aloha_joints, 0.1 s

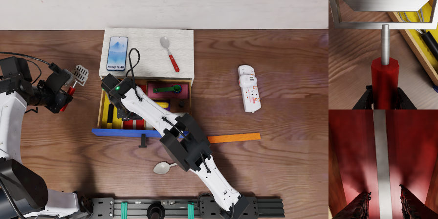R joints 46 141 120 -68 0 45, 336 90 24, 0 0 -100, 1 -100 0, 30. L joints 17 98 80 -57 22 51, 368 307 152, 34 -25 -91, -59 -81 1, 20. Camera 75 -21 866, 32 -1 -95, -1 -100 1
[0.293, 1.704, 1.389, -1.002, 0.381, 0.889, 0.21, 0.802, 2.458, 2.092, -1.187, -0.006, 0.782, 0.32]

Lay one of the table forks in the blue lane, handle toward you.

[0.293, 1.704, 1.389, -1.002, 0.381, 0.889, 0.00, 0.803, 2.458, 2.085, -1.184, -0.006, 0.775, 0.32]
